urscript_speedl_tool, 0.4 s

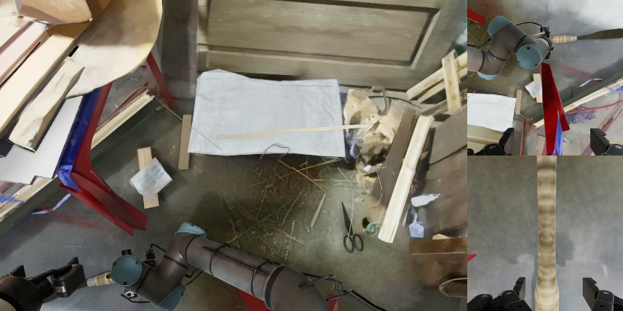R -333 1246 107, -22 97 4, 22 9 -97, 71. L -321 670 71, -7 87 49, -99 1 -15, 88. Camera 1311, 0 92 39, 100 0 0

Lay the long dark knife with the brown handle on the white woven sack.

speedl(in_tool([0.008, -0.006, 0.026, 0.00, -0.01, 0.00]), a=5) # right
rq_move(68) # right
speedl(in_tool([0.000, 0.000, 0.000, 0.00, 0.00, 0.00]), a=5) # left
rq_move(0) # left
